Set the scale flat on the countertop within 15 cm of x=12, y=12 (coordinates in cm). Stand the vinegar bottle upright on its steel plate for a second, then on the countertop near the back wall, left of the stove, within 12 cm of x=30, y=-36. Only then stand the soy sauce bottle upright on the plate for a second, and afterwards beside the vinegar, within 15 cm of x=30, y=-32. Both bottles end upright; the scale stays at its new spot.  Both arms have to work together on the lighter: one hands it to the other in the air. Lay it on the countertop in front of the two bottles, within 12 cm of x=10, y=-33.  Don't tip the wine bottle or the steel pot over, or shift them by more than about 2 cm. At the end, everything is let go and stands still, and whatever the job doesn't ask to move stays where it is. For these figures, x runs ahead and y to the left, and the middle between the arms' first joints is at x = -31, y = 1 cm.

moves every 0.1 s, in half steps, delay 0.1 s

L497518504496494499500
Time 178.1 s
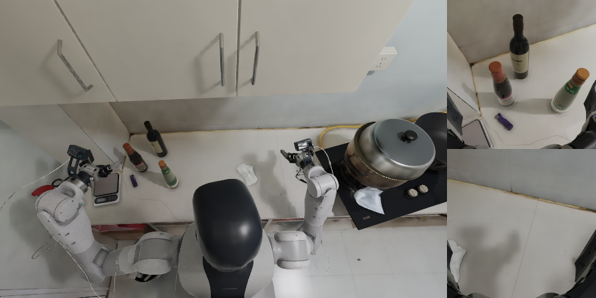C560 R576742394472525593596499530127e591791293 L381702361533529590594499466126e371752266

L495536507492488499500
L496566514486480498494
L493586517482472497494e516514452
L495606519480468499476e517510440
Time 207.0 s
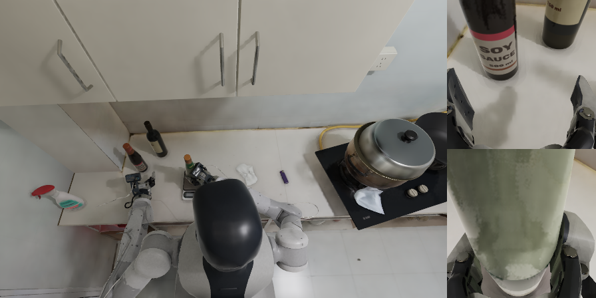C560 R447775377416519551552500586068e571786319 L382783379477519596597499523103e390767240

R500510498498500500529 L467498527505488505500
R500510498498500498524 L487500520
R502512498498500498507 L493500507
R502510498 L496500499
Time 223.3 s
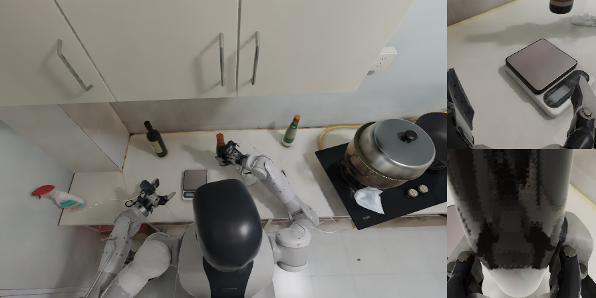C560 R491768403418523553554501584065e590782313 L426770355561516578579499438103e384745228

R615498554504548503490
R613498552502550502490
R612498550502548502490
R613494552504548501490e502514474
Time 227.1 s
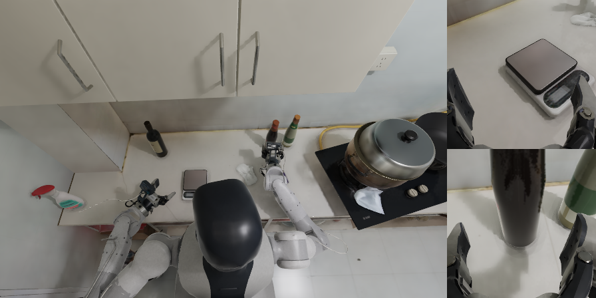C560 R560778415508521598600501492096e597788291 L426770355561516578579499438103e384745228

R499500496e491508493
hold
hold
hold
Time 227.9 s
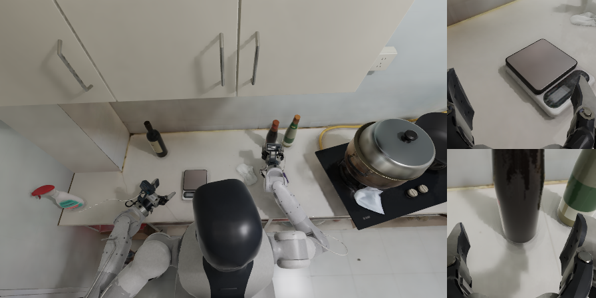C560 R560778415508521598600500492096e596788289 L426770355561516578579499438103e384745228

hold
hold
hold
hold
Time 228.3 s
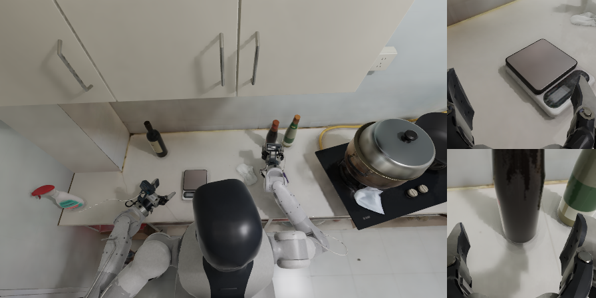C560 R560778415508521598600500492096e596788289 L426770355561516578579499438103e384745228

hold
hold
hold
hold
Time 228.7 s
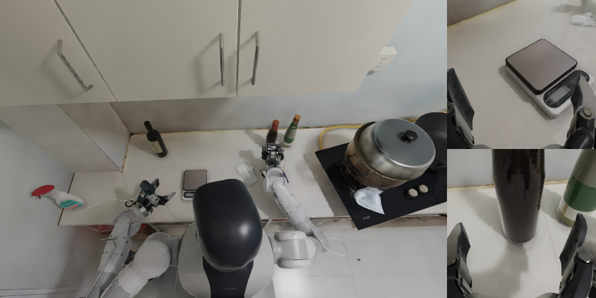C560 R560778415508521598600500492096e596788289 L426770355561516577579499438103e384745228

done
